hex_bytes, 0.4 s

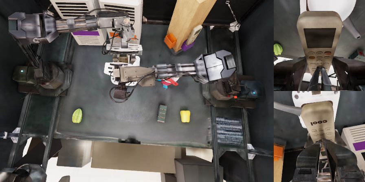R -53 663 283, -7 89 46, -98 -15 15, 0. L -57 684 295, -6 88 -47, 99 11 6, 45. Camera 873, 1 97 26, 100 -1 0

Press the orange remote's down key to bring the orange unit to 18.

7CE7EA77B81F80680BFFF7D980C7F77F27D7805FFF
